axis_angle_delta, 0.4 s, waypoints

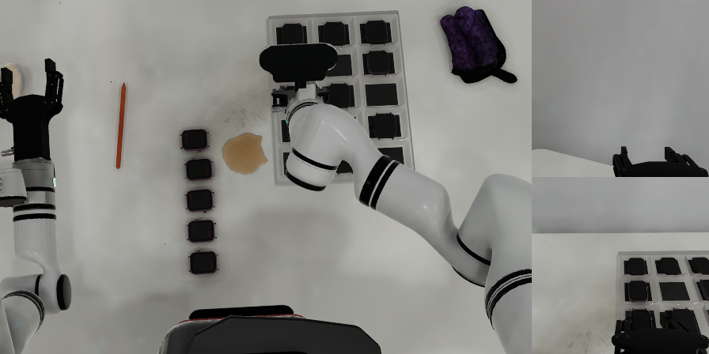R 467 -85 47, 53 -1 -85, -2 -100 0, 45. L 484 317 141, 100 7 -1, 7 -98 19, 62. Camera 96 -9 1033, 23 -1 -97, -6 -100 0

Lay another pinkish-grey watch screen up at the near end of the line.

right position: 0.2 0.2 -2.4; rotation: 0.32 0.83 0.46 0.1; gripper: 4.4
